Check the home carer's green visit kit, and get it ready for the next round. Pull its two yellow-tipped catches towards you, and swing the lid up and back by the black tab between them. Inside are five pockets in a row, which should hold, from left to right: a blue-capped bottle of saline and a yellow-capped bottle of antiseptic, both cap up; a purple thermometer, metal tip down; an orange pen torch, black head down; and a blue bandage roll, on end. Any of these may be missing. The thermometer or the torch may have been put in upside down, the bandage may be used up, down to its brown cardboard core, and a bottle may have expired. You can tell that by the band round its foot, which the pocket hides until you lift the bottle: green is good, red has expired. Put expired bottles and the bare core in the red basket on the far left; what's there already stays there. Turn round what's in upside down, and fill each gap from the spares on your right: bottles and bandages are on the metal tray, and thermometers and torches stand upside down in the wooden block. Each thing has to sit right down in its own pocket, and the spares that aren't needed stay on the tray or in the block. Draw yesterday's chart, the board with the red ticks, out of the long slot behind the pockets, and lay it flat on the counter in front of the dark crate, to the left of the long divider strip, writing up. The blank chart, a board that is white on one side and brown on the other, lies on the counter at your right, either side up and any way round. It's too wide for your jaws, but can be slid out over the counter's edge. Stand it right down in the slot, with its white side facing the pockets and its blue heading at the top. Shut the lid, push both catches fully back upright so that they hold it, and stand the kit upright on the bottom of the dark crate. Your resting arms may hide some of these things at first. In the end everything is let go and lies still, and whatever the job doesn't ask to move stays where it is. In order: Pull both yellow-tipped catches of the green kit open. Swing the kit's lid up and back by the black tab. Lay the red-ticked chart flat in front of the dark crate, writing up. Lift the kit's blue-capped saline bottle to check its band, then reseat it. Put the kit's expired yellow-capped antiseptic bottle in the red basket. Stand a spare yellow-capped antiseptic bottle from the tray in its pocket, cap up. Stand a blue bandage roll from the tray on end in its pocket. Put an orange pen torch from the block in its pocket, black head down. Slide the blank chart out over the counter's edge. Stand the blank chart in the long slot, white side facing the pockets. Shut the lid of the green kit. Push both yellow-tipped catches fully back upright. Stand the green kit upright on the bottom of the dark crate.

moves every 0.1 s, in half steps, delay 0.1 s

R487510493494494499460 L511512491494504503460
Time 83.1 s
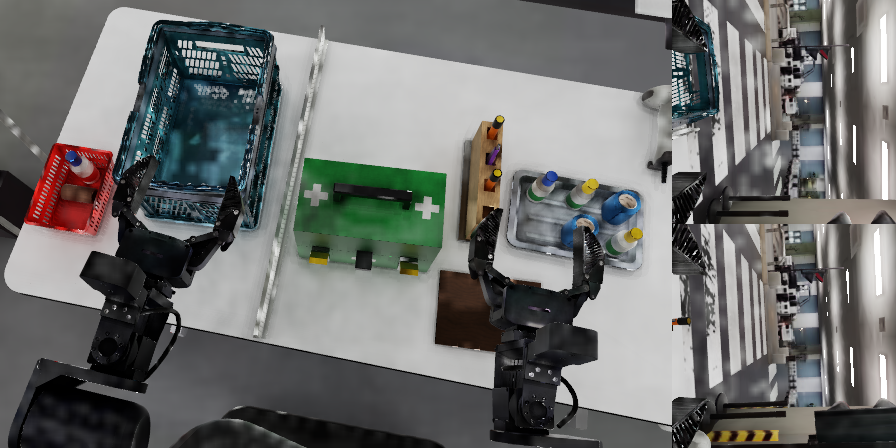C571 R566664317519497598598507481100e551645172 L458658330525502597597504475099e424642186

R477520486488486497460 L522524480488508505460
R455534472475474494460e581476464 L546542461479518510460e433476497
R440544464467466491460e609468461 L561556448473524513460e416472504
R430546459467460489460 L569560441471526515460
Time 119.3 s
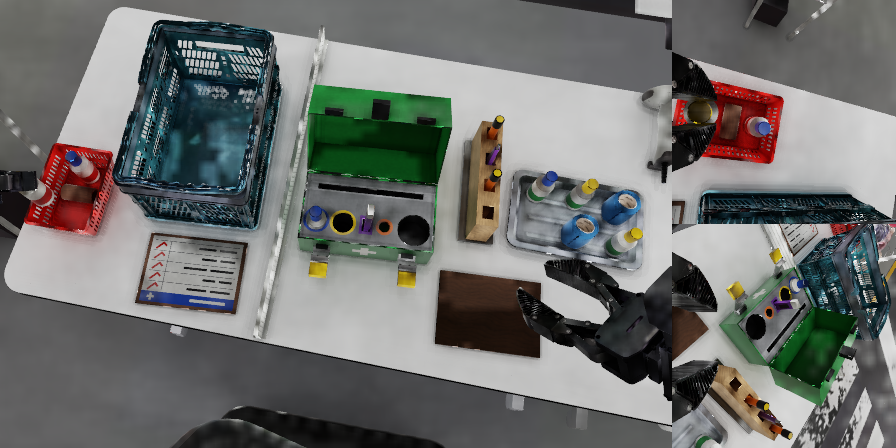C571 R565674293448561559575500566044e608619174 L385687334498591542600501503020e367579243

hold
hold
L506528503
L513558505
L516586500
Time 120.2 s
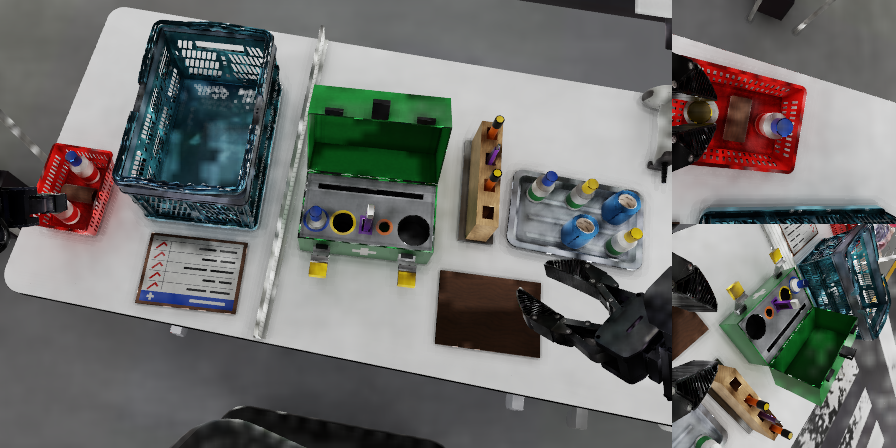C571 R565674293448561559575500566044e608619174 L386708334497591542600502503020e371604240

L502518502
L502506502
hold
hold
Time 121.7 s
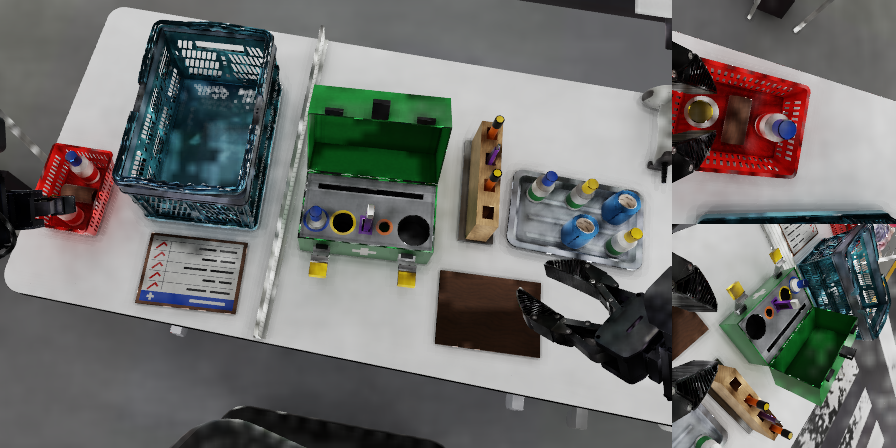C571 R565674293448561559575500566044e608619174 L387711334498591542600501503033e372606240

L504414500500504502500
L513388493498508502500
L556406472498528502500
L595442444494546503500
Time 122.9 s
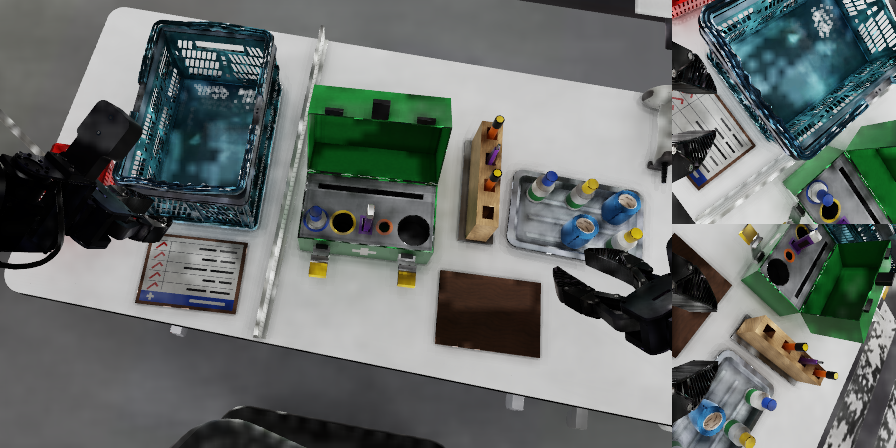C571 R584683302468575558590504544044e610624186 L441682318526593527571501429033e376566260

R624536580475546488500 L593474489508550483512
R620538579475546490500 L566458495515546470512
R607546570477540492500 L520444502520536458509
R597552565481534492500 L499430506521532448500
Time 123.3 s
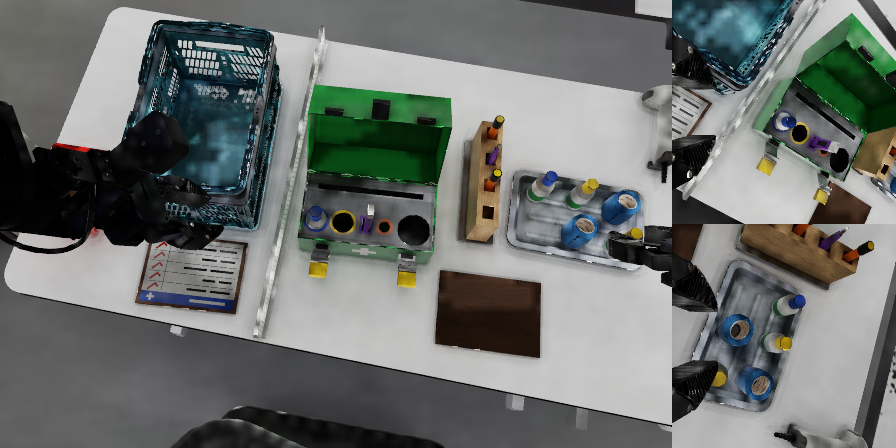C571 R611692316493587549599501511044e609630210 L459675316550584521540500408042e378566262

R558556536488520497500 L487446509516518456500
R524554518496506500500 L489462513513510471500e475614408
R506534503e506492503 L499478510507506485500
R498514496e508492499 L497490510
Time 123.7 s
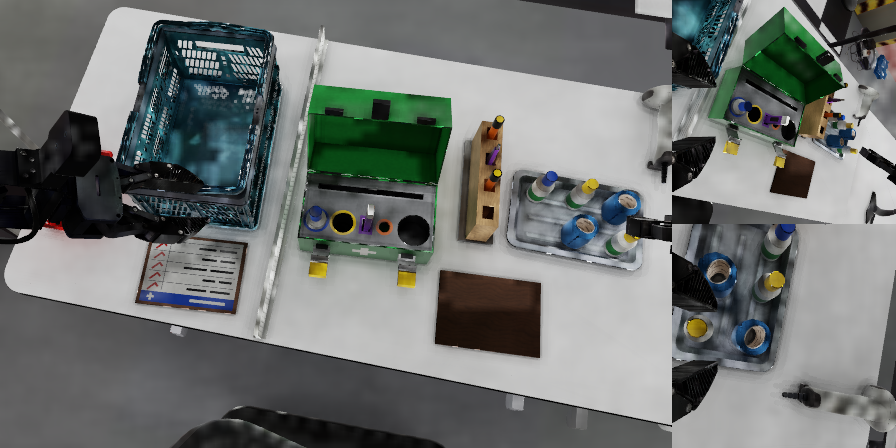C571 R622703323501590543600499499044e607629223 L458665317573565520526500403044e367586241

R504498500 L496500502e499510494
L498502500e499512492
hold
hold
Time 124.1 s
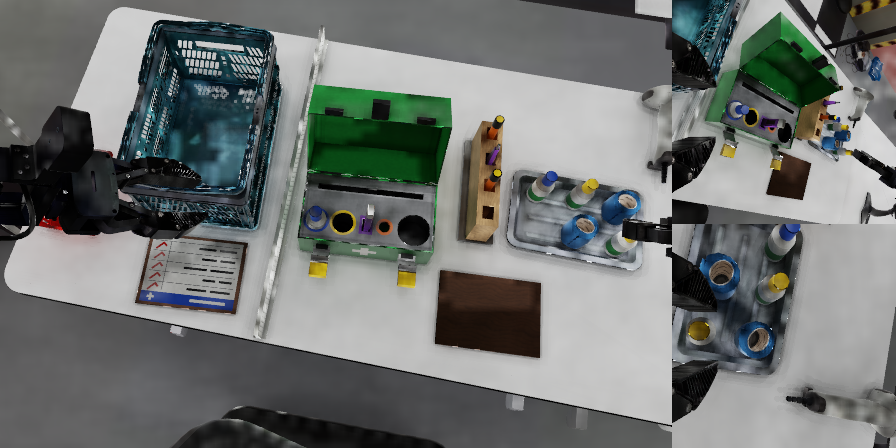C571 R621703323501591542600499499044e607629223 L458665317574565520526500403044e367588240

hold
hold
R498506500
R494510499
R491514495
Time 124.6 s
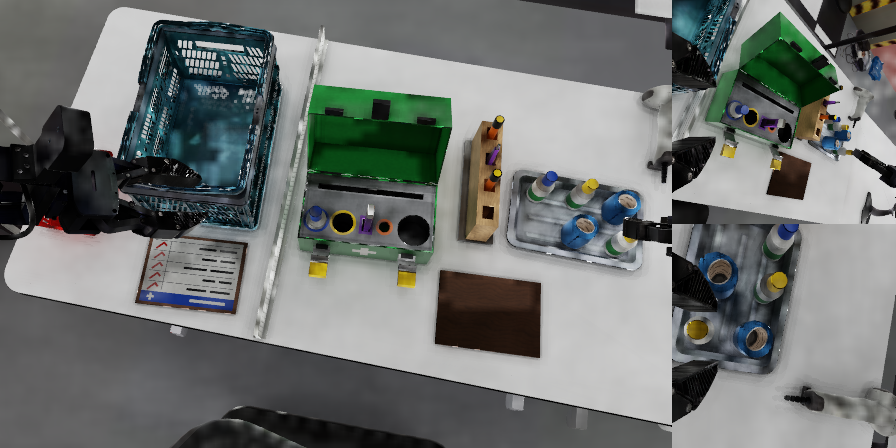C571 R622703323501590543600499499044e607629223 L458664318574565520526501403044e367587240

R491516495
R494516497
R494516499
R494520497
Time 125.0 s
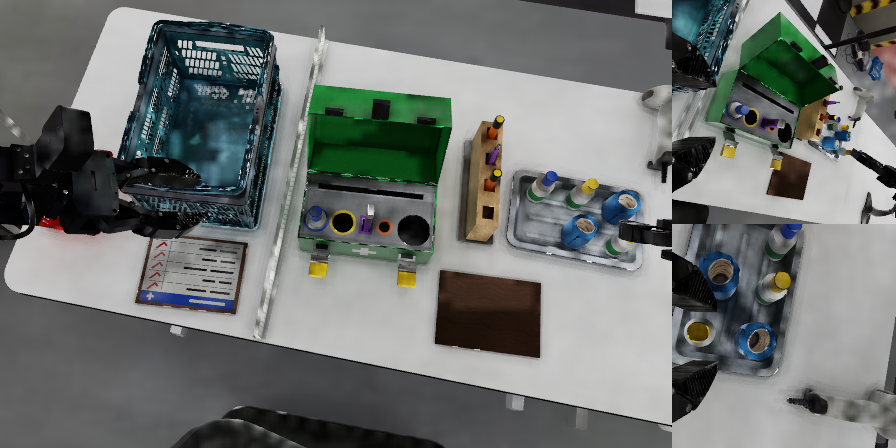C571 R621706323501590543600499499044e607630223 L458665318574565520526501403044e367587240

R496520496
R498518496
R496518496e504496502
R496520498e504496502
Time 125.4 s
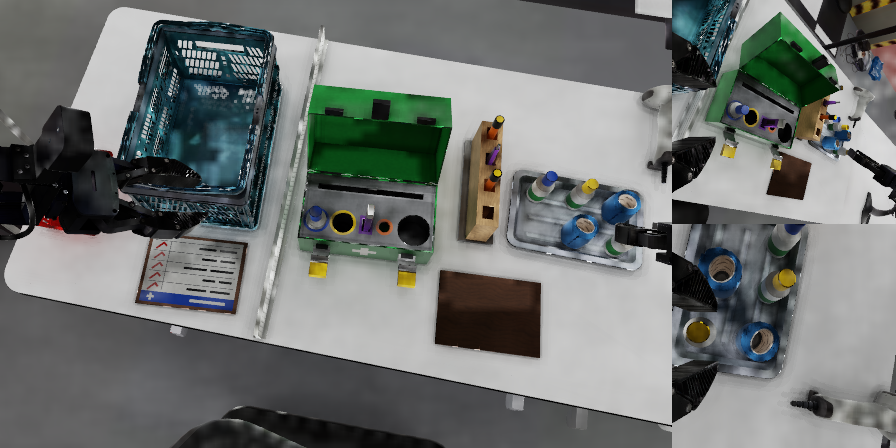C571 R620709323501590543600499499044e606630223 L458665318574565520526501403044e367587240

R502518496
R502510498500500500465
R500504498500500500465
R498504498498500500474
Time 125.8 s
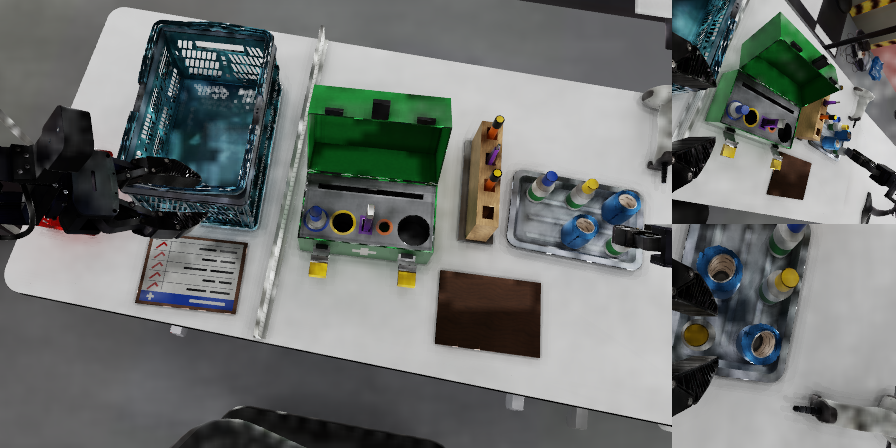C571 R620711323501590543600499499028e606630223 L458665318574565520526501403044e367587240

R498502498498500500490
R500502498498500500491
R498502498500500500491
hold
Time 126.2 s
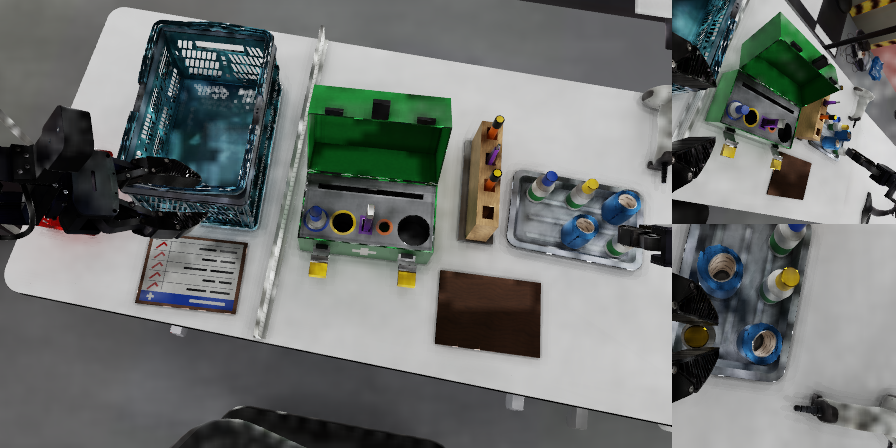C571 R621711323501590543600499499020e606630223 L458665318574565520526501403044e367587240

hold
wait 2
R498494498
R500486498
R500452500
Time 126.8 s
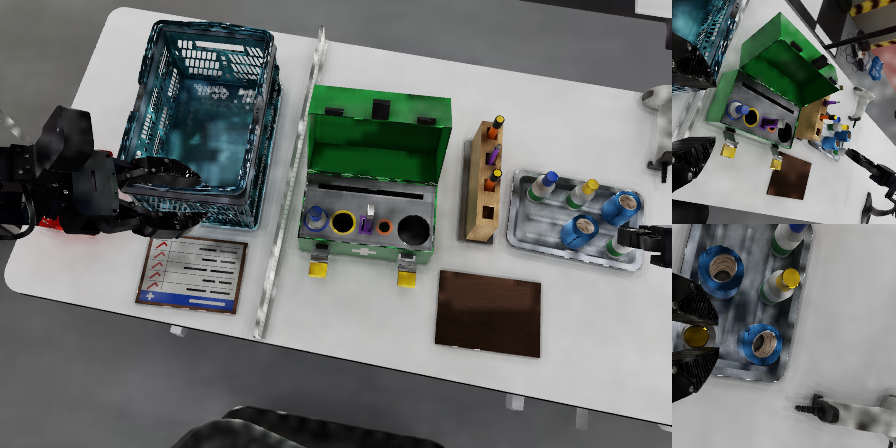C571 R620711322501591542600499499020e607630223 L458665318574565520526501403044e367587240

R502422504
R505388508
R500372504
R472380483
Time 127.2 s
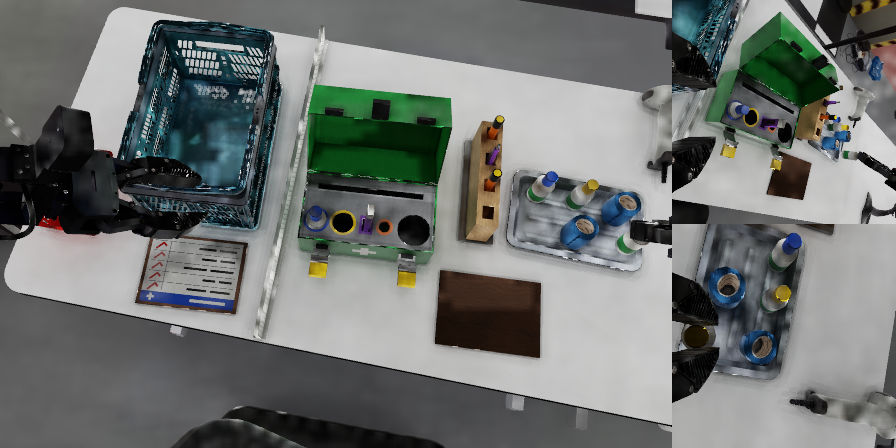C571 R619696320501591541600500499020e609627222 L458665318574565520526501403044e367587240

R446394459e527476471
R419422452502490500490
R404432447500482500490e535462466
R374454468500458500490e529462491
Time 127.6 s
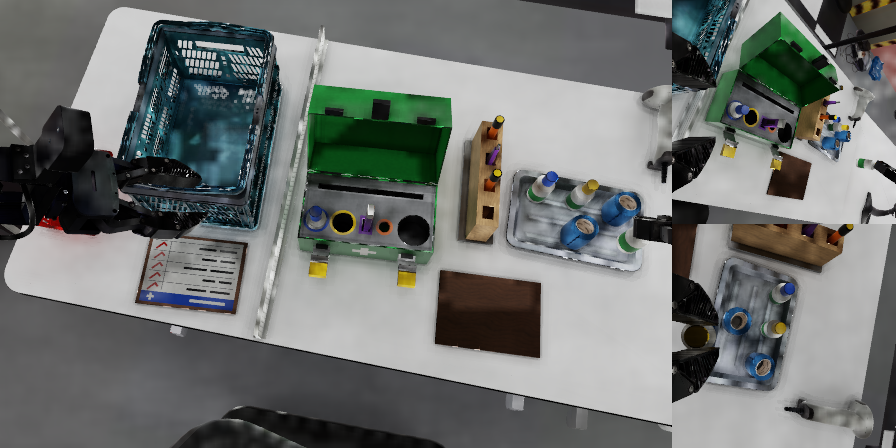C571 R607678314499591542600500503019e613623220 L458665318574565520526501403044e367587240

R361480492500440498490
R356492508502432498490
R361492514502432498490e519446552
R361494514502432498490e514440565
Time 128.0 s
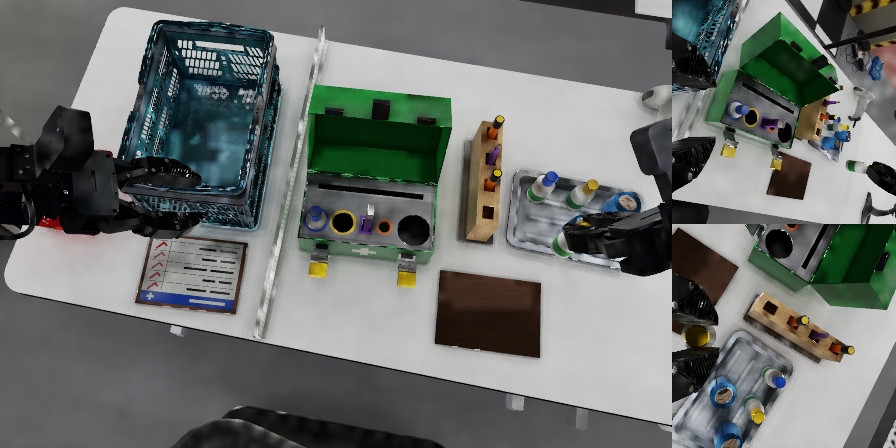C571 R578674312481591538590501543019e616617224 L458665318574565520526501403044e367587240

R362498512502432498490
R360498510502432498490
R356496510502430500490
R358496510500430500490
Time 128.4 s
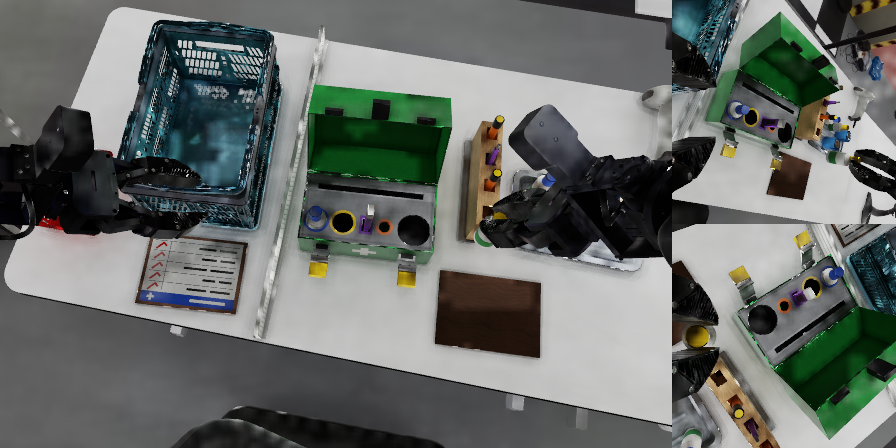C571 R550674314465590526560500580019e615608239 L458665318574565520526501403044e367587240

R364498511500432498490
R370504523502446498490
R372510531502456498490
R384520544500476498490
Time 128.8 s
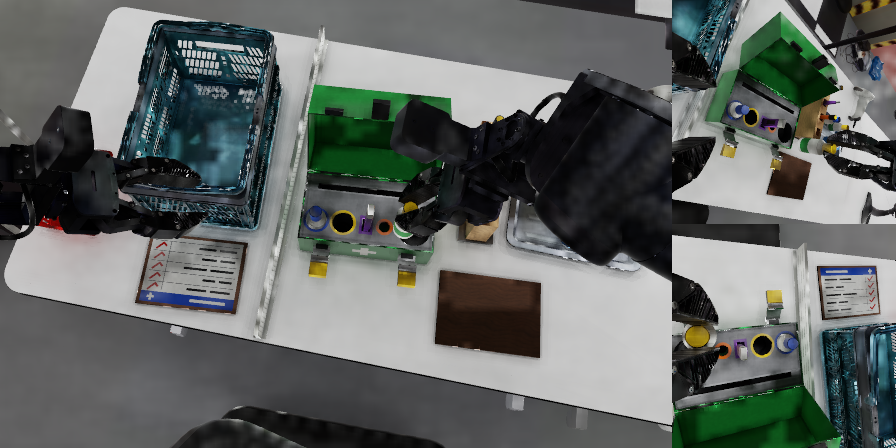C571 R521674318458590509519500598019e603604257 L458665318574565520526501403044e367587240

R395530557500492498490
R439558538
R477580514
R504576502
